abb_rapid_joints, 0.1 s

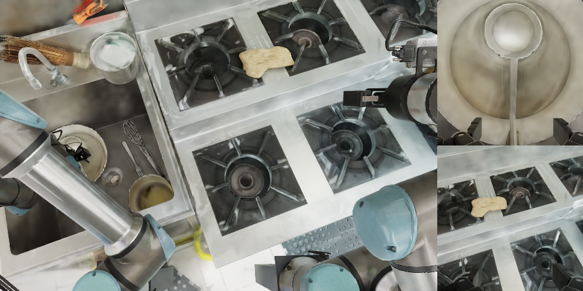R joints -72 -53 -111 -77 82 -165, 376 -323 772, 50 1 -86, 1 -100 0, 88. L joints -43 -138 -120 -12 89 -165, 434 533 138, 1 -2 -100, 54 -84 2, 88. Camera 75 -3 1318, 35 -2 -94, -3 -100 1
T_ROB_R: MoveAbsJ [-72.0,-53.2,-111.0,-76.6,81.8,-164.9], vmax, fine, tool0;
T_ROB_R: g_MoveTo 87.6;
T_ROB_L: MoveAbsJ [-42.6,-138.2,-120.4,-11.7,89.2,-165.4], vmax, fine, tool0;
T_ROB_L: g_MoveTo 87.6;

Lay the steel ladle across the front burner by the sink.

T_ROB_L: MoveAbsJ [-43.2,-140.9,-120.5,-8.5,90.1,-167.0], vmax, fine, tool0;
